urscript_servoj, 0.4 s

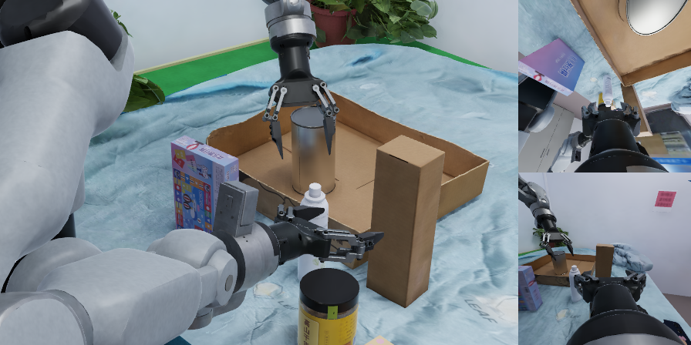R joints -129 45 35 133 25 9 23, 352 -286 207, 98 6 -21, 8 -99 9, 101. L joints 143 74 -76 -75 109 9 -54, 443 -94 201, -32 -56 -77, 87 -50 1, 75. Camera -332 -904 809, 56 66 -50, 77 -64 0
servoj([-2.2475, 0.7901, 0.6070, 2.3248, 0.4373, 0.1585, 0.4037]) # right
rq_move(1) # right
servoj([2.5024, 1.2914, -1.3235, -1.3026, 1.9104, 0.1517, -0.9481]) # left
rq_move(67) # left

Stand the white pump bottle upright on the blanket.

servoj([-2.1152, 0.7696, 0.5854, 2.3376, 0.5319, 0.0842, 0.3964]) # right
servoj([2.5409, 1.3225, -1.3242, -1.3059, 1.9162, 0.1438, -0.8924]) # left
rq_move(71) # left
